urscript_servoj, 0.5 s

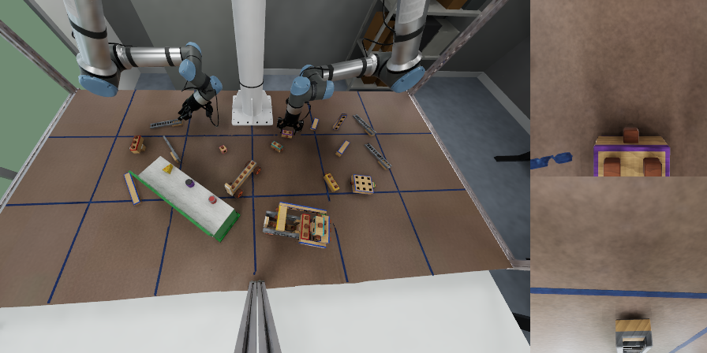R joints -7 -78 120 -143 85 3, 98 -427 62, 11 -80 -58, 99 13 1, 43. L joints -13 -103 -117 -96 -98 -250, 225 209 47, 0 -1 -100, 20 98 -1, 78. Camera 857 1 809, -41 7 -91, 6 100 5
servoj([-0.1240, -1.3586, 2.0950, -2.4901, 1.4838, 0.0538]) # right
rq_move(130) # right
servoj([-0.2274, -1.8017, -2.0366, -1.6737, -1.7184, -4.3583]) # left
rq_move(28) # left

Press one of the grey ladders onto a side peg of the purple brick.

servoj([-0.1154, -1.3762, 2.0505, -2.4252, 1.4873, 0.0381]) # right
servoj([-0.2144, -1.8008, -1.9981, -1.7132, -1.7092, -4.3672]) # left
rq_move(27) # left
